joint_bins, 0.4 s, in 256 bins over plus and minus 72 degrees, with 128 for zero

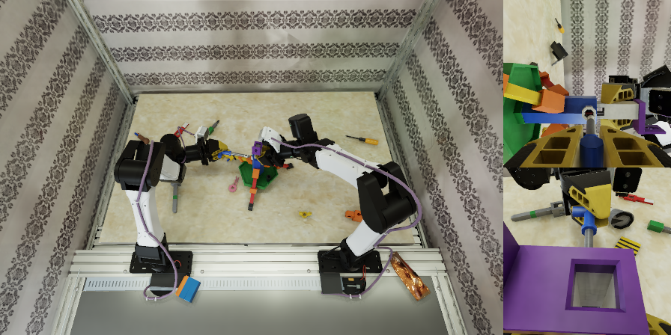R joints 26 94 59 -7 -41 -31, 325 -21 167, 19 84 -50, 97 -22 0, 22. L joints -3 120 43 80 76 -93, 361 108 140, 14 -99 1, 0 1 100, 12. Camera -173 -11 966, 49 2 -87, 0 -100 -2

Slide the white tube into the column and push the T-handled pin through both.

128 128 128 128 128 128 0 127 128 131 120 129 133 0
